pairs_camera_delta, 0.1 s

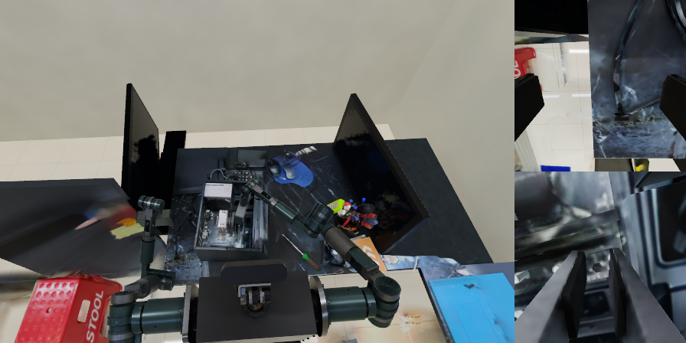R -88 240 1476, -13 53 84, 25 -80 54, 15. L -455 272 1336, 0 53 85, 100 -6 3, 80. Camera 1393, 0 -56 -83

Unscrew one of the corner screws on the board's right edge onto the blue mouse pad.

R: position x=+0 y=+0 z=+0 rotation rx=+0.0 ry=+0.3 rz=+0.5 grip=-7 | L: position x=+0 y=+0 z=+0
